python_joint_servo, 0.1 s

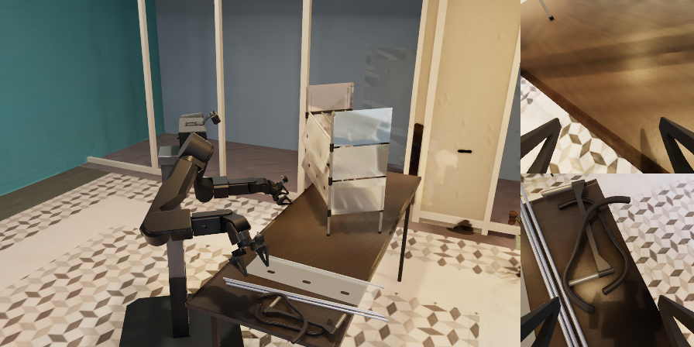R joints 36 43 -28 -117 -46 -57 57, 306 -581 164, 34 -51 -79, -84 -55 0, 99. L joints 6 -9 -1 85 -1 -1 -34, 612 268 59, 84 8 -53, -2 -98 -18, 99. Torso joints 40. Base. Camera 100 -1990 1046, 15 93 -34, 99 -15 0
right.servo_j([0.623, 0.755, -0.492, -2.043, -0.805, -0.993, 0.996])
right.gripper.move(0.099)
left.servo_j([0.110, -0.159, -0.017, 1.489, -0.016, -0.016, -0.595])
left.gripper.move(0.099)
torso.move(0.040)
base.move(0.000, 0.000, 0.000)

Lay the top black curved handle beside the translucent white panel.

base.move(0.010, -0.002, 0.010)
